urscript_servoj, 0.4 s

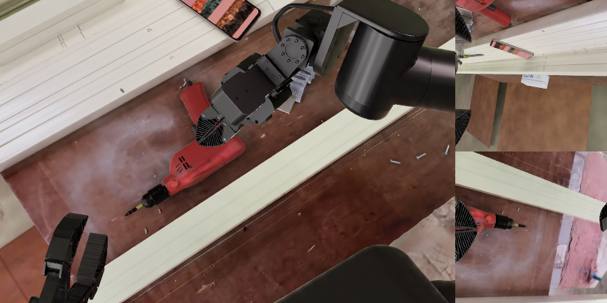R joints -17 -47 33 -128 5 36 66, 360 -72 189, 6 63 -78, 98 11 16, 0. L joints 33 23 17 -122 133 46 23, 336 141 242, 65 -73 -22, 31 -1 95, 71. Camera 157 33 1114, 17 -12 -98, -58 -81 0
servoj([-0.2945, -0.8264, 0.5737, -2.2260, 0.0805, 0.6296, 1.1493]) # right
rq_move(255) # right
servoj([0.5705, 0.4050, 0.2900, -2.1327, 2.3289, 0.7955, 0.3999]) # left
rq_move(83) # left

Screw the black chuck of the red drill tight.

servoj([-0.4307, -0.6794, 0.8214, -2.1338, 0.2945, 0.9657, 1.1939]) # right
rq_move(111) # right
rq_move(85) # left
